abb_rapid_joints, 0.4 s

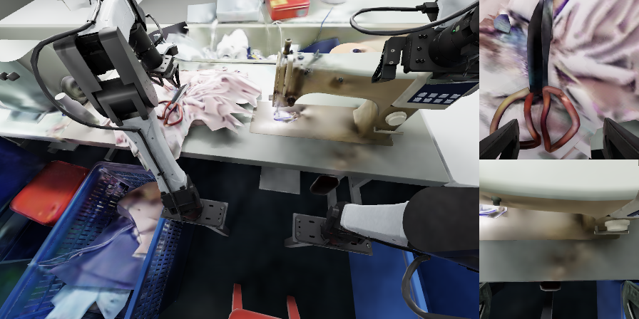R joints -13 77 99 -84 -5 -12, 273 -256 312, 48 -2 -88, 0 -100 2, 98. L joints 25 117 117 -81 6 30, 390 370 174, 18 -3 -98, -10 -99 2, 66. Camera -87 2 556, 46 15 -87, 17 -98 -7
T_ROB_R: MoveAbsJ [-12.5,76.8,99.2,-84.2,-5.1,-11.6], vmax, fine, tool0;
T_ROB_R: g_MoveTo 98.2;
T_ROB_L: MoveAbsJ [24.8,116.9,116.8,-81.5,5.8,30.1], vmax, fine, tool0;
T_ROB_L: g_MoveTo 65.7;

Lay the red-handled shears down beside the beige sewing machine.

T_ROB_L: MoveAbsJ [25.8,121.4,122.7,-83.6,5.3,32.0], vmax, fine, tool0;
T_ROB_L: g_MoveTo 65.0;
